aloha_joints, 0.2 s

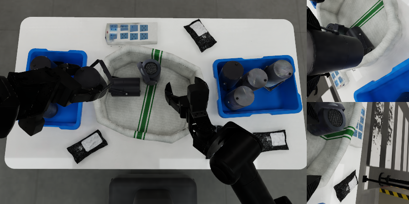R joints -5 -20 26 -118 -38 49 -31, 497 -94 167, 81 18 -56, 21 -98 0, 85. L joints -52 54 -39 -112 -90 -78 -20, 473 187 266, 41 -34 -85, 63 77 0, 76. Camera 300 8 874, 17 -1 -99, 1 -100 1
[-0.904, 0.935, -0.688, -1.957, -1.575, -1.364, -0.356, 0.80, -0.084, -0.354, 0.449, -2.068, -0.664, 0.859, -0.533, 0.90]

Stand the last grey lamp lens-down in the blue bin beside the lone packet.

[-0.990, 1.033, -0.816, -1.929, -1.832, -1.270, 0.000, 0.38, -0.168, -0.193, 0.549, -1.926, -0.596, 0.846, -0.614, 0.91]
